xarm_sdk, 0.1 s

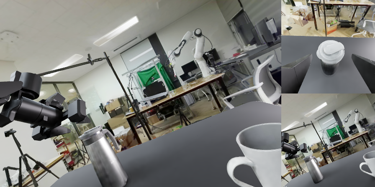R 554 91 275, 82 13 -56, 16 -99 0, 86. Camera 210 -305 278, 94 35 0, 32 -84 -44
arm.set_servo_cartesian([554.5, 90.6, 274.8, 179.6, -56.0, 9.6])
arm.set_gripper_position(850)

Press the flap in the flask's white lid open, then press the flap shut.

arm.set_servo_cartesian([554.8, 90.6, 274.7, 179.7, -56.1, 9.5])
arm.set_gripper_position(837)
